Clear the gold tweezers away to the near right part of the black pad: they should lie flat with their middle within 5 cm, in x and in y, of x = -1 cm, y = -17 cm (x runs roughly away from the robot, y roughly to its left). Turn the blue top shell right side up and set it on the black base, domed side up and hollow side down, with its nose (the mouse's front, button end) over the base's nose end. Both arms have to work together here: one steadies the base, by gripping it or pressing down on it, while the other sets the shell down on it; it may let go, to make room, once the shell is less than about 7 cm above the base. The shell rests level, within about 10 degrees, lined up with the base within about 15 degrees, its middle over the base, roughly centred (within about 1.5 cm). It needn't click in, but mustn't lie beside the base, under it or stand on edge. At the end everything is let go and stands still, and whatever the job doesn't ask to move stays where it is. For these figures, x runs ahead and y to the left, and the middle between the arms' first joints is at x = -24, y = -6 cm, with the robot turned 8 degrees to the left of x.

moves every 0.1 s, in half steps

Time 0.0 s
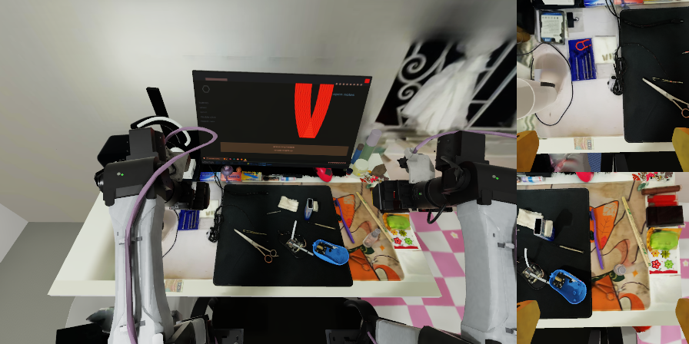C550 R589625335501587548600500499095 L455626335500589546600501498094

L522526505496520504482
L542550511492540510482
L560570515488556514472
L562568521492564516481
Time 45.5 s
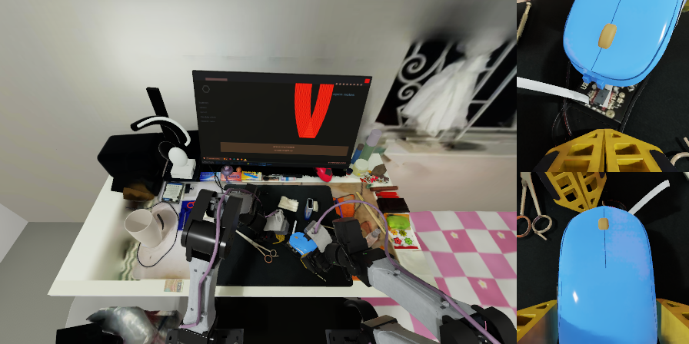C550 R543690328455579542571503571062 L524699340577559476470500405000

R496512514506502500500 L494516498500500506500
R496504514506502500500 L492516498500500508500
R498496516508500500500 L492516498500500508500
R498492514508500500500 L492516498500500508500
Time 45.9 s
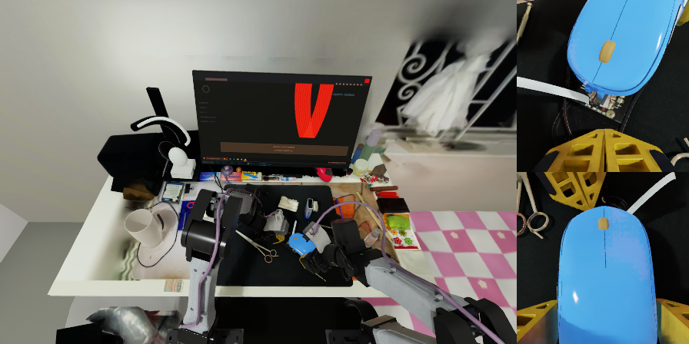C550 R543692329455579542571503570062 L524699340577559476470500404000

R500494512508500500500 L494514498500500506500
R500494512506500500500 L494514498500500506500
R500494510506500500500 L494514498500500506500
R500496508 L492514500500500506500
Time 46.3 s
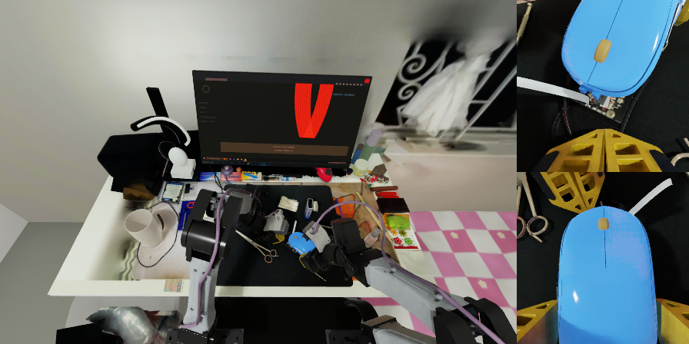C550 R543691329455578543571502571062 L524699340577559476470500404000

R500496508 L492514498500500508500
R502498504 L494514498500500508500
L494514498500500506500
L492514500500500506500
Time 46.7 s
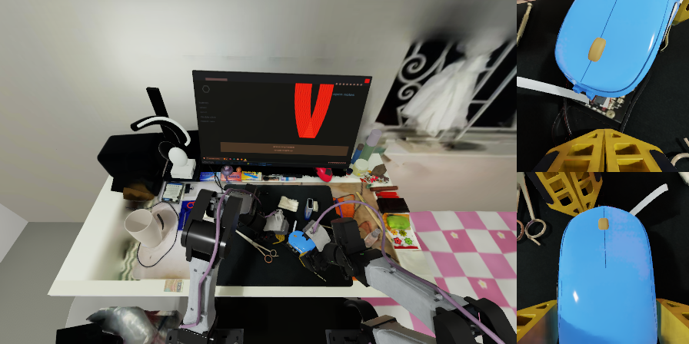C550 R543691330455578544571502570062 L524699340577559476470500404000

L492514500500500508500
L494514498500500508500
L500486504500500508500
L504458512500500508500
L492446512500500506500
L482434512
L468430507
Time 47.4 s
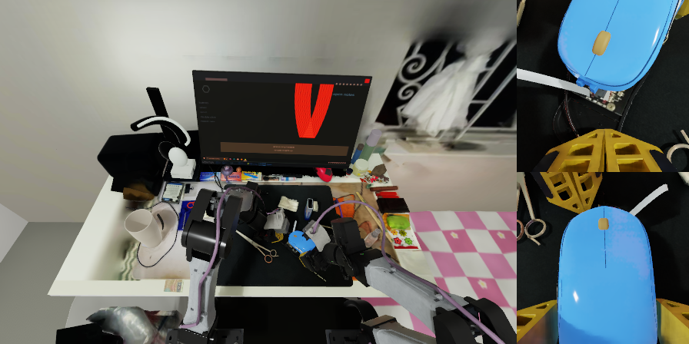C550 R543691330455578544571501571062 L522699341573564475471496405000

L460424507502500494500
L460422509506500492500
L480426508508502490500
L488426508510504488500
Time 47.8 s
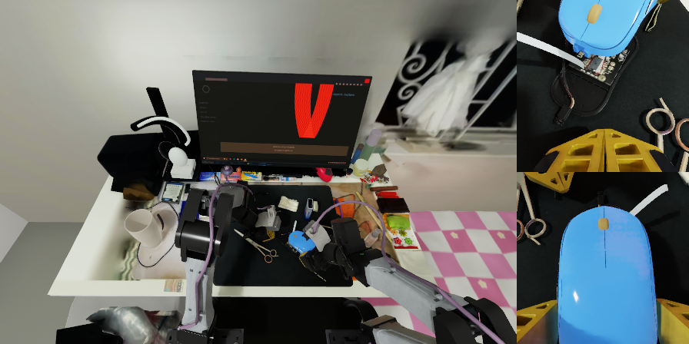C550 R543691330455578544571501571062 L515697341572565474472492404000

L492426512510504488500
L490426514510504488500
L488428514510502488500
L492432512510502488500
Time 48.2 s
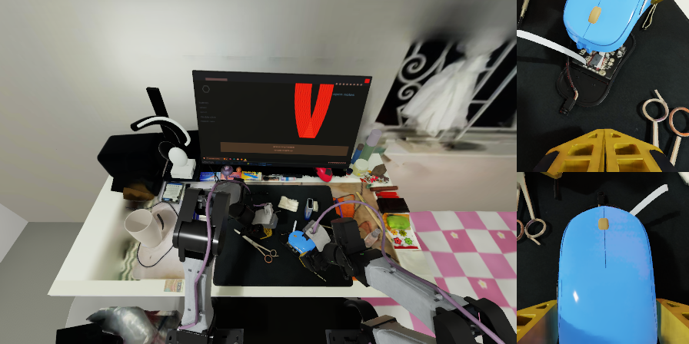C550 R543691330455578544571501571062 L512695342571565474471493404000

L494432508508502488500
L494426510508502488500
L498428510510502488500
L502434508508500488500
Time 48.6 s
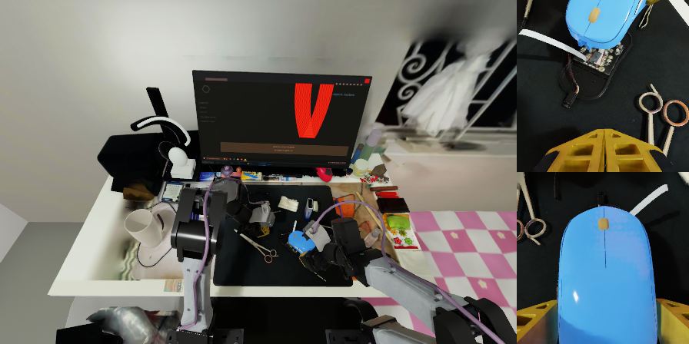C550 R543691330455578544571501571062 L510693343572565474471493405000

L506438506508500488500
L508440506508500488500
L508440508510500488500
L508440508510500488500
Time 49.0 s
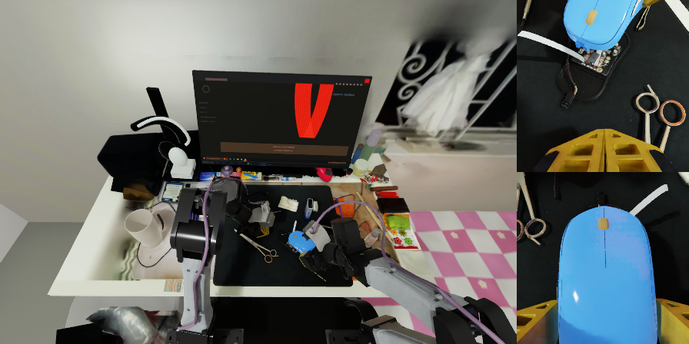C550 R543691330455578544571501571062 L510693342571565473470493405000

L508444508508500488500
L510456508506500490500
L508478502502500492500
L506494498
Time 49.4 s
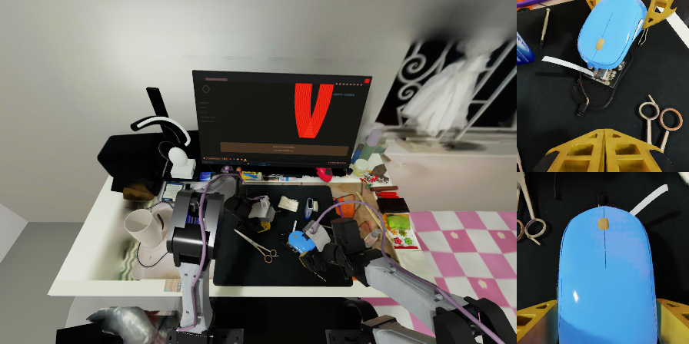C550 R543691330455578544571501571062 L511685344574563476470499405000

L502500498
L502502498
L500504498
L500504500
L500504500
L500504500
L500504500
L500504500
L500504500
L500504500
R484500514 L500504500
R471500527 L500504500
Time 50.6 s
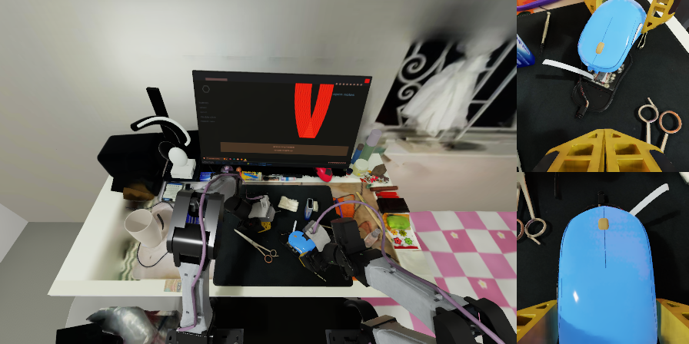C550 R543691330455578543570502571062 L511685344575562476470499405000

R471500529 L500504500
R469490541506504502500 L500504500
R469484549510506504500 L500504500
R469484549508506504500 L498504500
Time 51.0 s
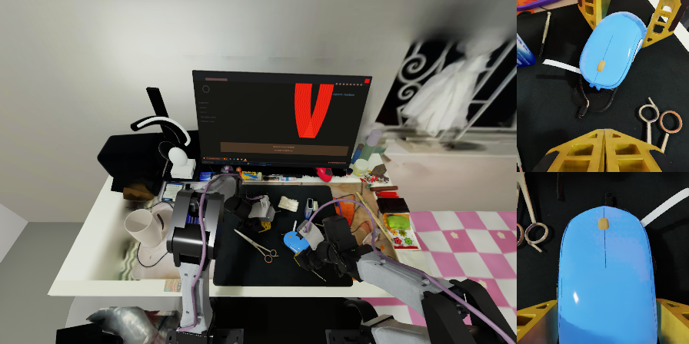C550 R539693331456580541570502572062 L511685344575562476470499405000

R475486543508506504500 L498504498
R483490534508506504500 L500504498
R485496530506504502500
R485502526506504502500
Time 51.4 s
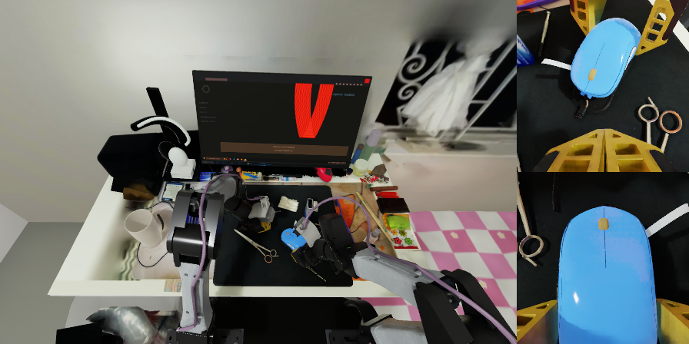C550 R537694334456579542570501571062 L511685344575562476470499405000

R487506524506504502500
R489504524506504504500
R491506522506502504500
R492504516
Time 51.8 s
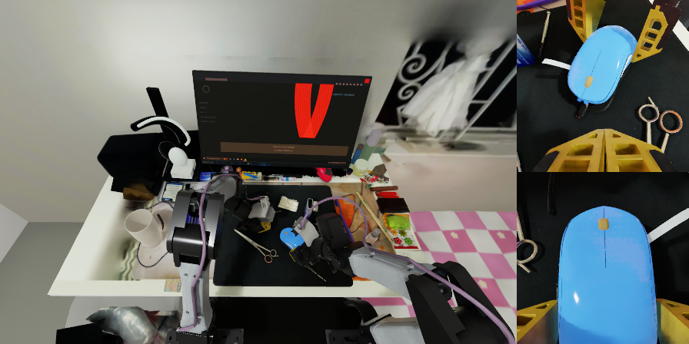C550 R536695336456579543571500571062 L511685344575562476470499405000

R494502512
R494500510
R494502508
R496502508
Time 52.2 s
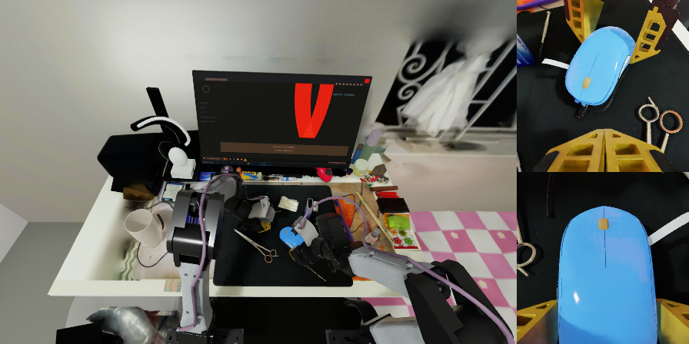C550 R536695336456578544571500571062 L511685344575562476470499405000

R496502506
R496502506
R498502504
hold
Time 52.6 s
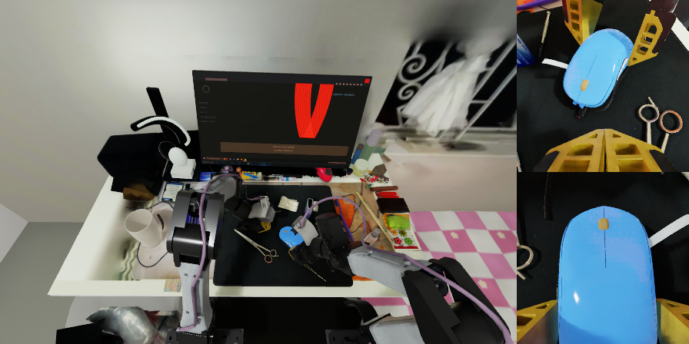C550 R536696337456578545571500570062 L511685344575562476470499405000

hold
hold
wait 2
R498506498
R496514498
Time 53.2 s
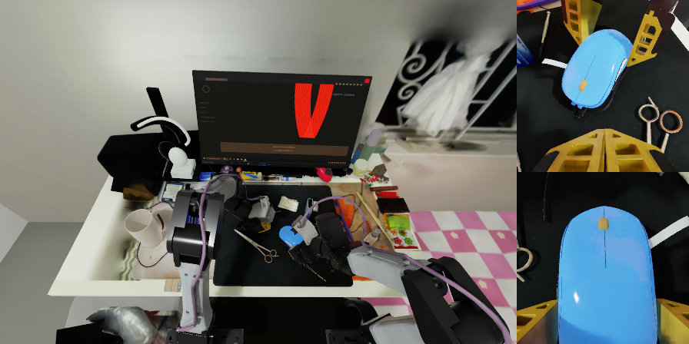C550 R536696337455577545571500570062 L511685344575562476470499405000

R496518498
R498518498
R498512500
R498506502
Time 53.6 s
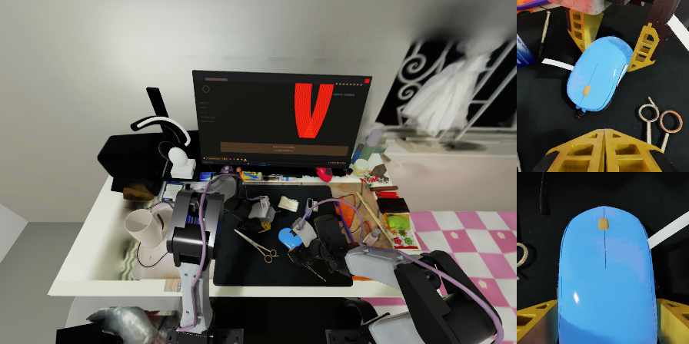C550 R535699337455578544571501570062 L511685344575562476470499405000

hold
hold
R500502498500500500515
R500502498500500498515
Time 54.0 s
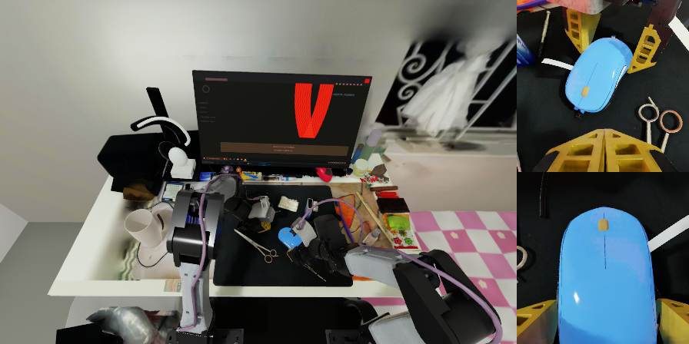C550 R535698337455577545571501570070 L511685344575562476470499405000

R502504498500500498510
R502504496
R504504498
R502502498
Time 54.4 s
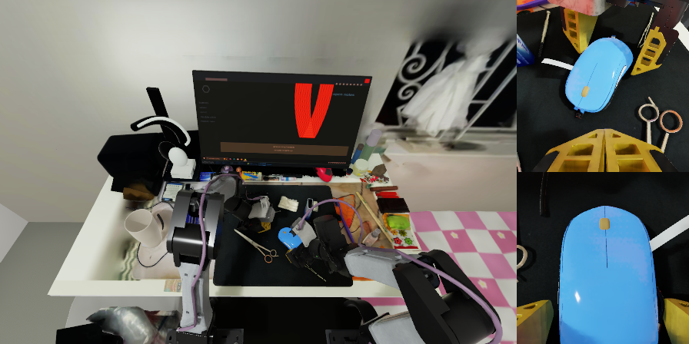C550 R535699337455577545571500570075 L511685344575562476470499405000

R504488498
R504472496
R512440488
R518410484
R524388481
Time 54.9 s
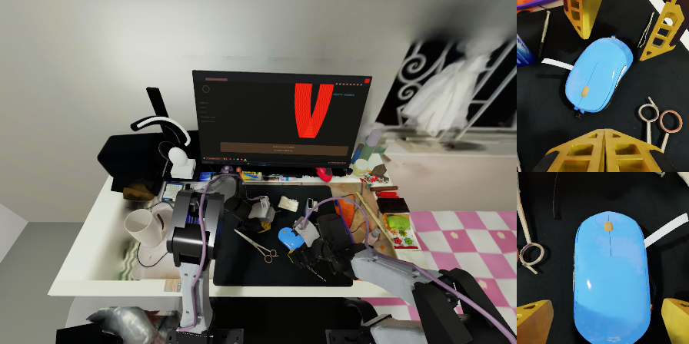C550 R536693335456577545571500570075 L511685344575562476470499405000

R527386475
R529416469494498498500
R523444465490496498500
R515474470488496498500
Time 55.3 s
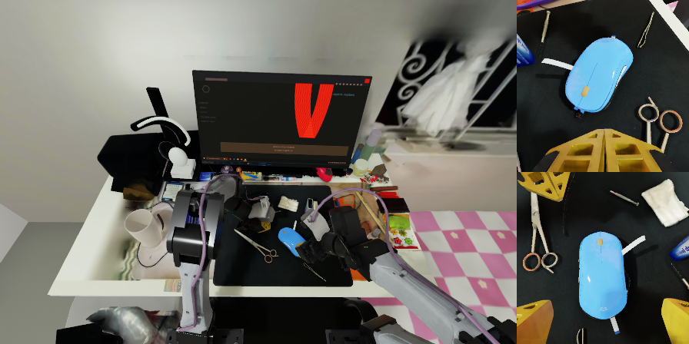C550 R540677333456576548573499569075 L511685344575562476470499405000

R507486478490496498500
R502486490496496500500
R500480498
R498476504504496502500
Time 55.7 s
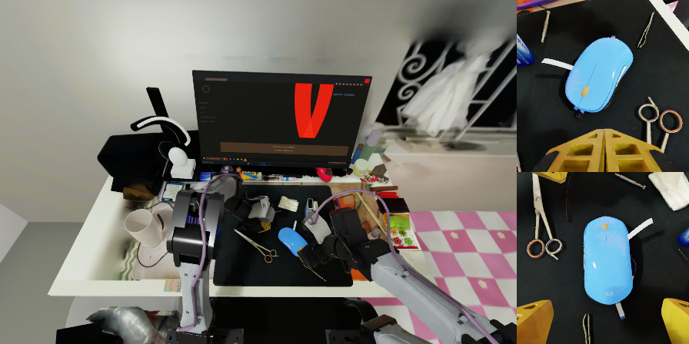C550 R541679330457579544572501569075 L511685344575562476470499405000

R498474504504496504500
R498476504504496504500
R498484502
R498496500
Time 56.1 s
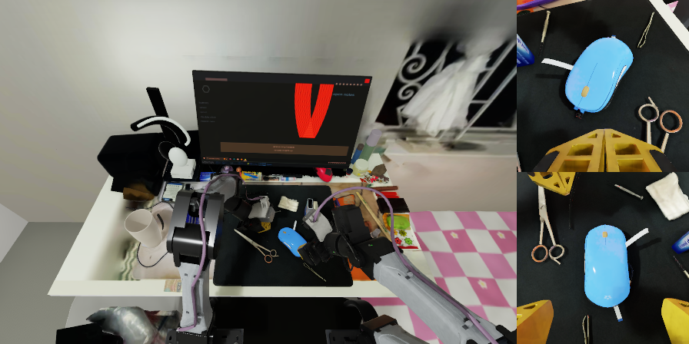C550 R541675331455577545571501570075 L511685344575562476470499405000

hold
hold
hold
hold
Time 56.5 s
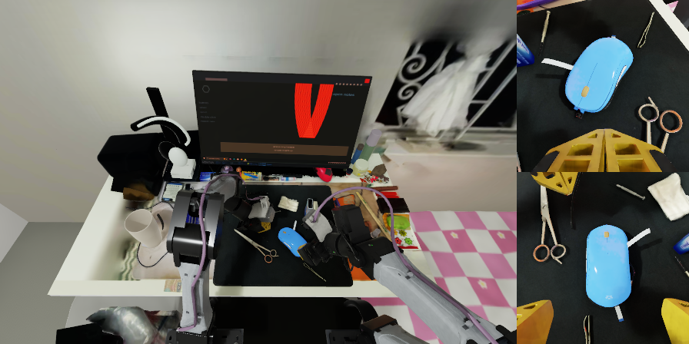C550 R541675331455577544571501570075 L511685344575562476470499405000

hold
hold
hold
hold
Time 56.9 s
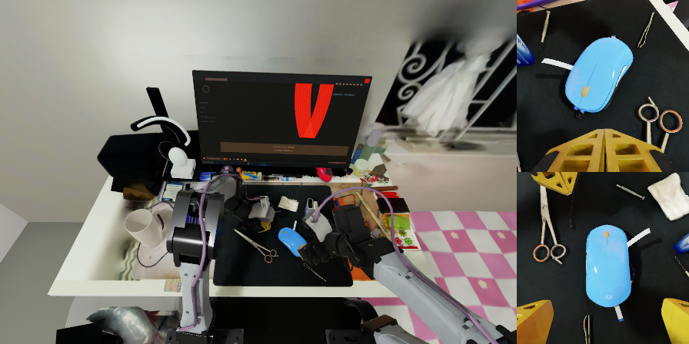C550 R541675331455577544571501570075 L511685344575562476470499405000

hold
hold
hold
hold
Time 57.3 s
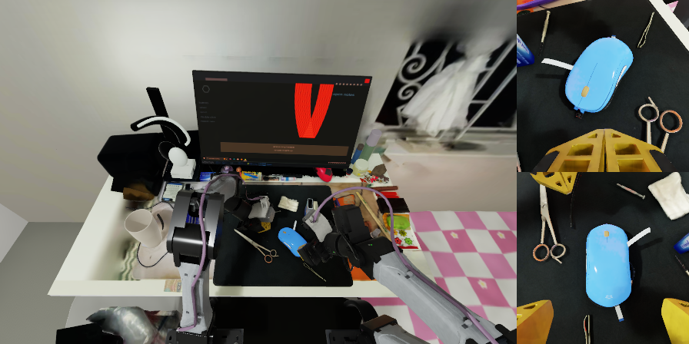C550 R541676331455578544571501570075 L511685344575562476470499405000

hold
hold
hold
hold
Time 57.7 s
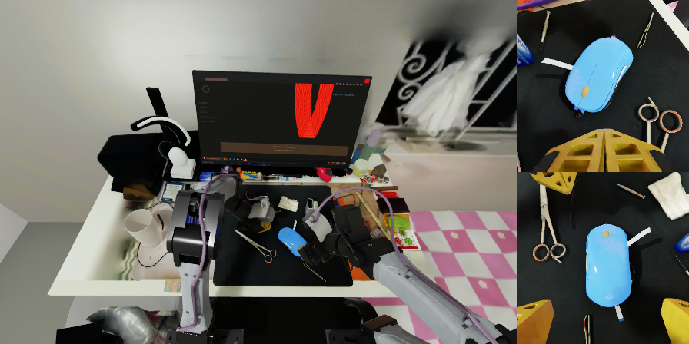C550 R541676331455578544571501570075 L511685344575562476470499405000

done
